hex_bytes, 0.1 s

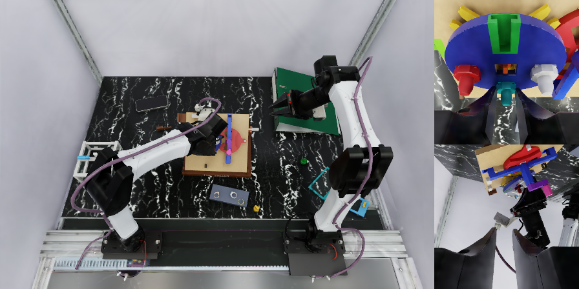R 178 688 533, -60 78 16, 6 24 -97, 20. L -48 845 483, 4 82 57, 100 -1 -5, 24. Camera 968, -1 86 51, 100 1 0

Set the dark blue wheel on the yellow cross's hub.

800800800800800800C3D8008008008097EE7FEFFF
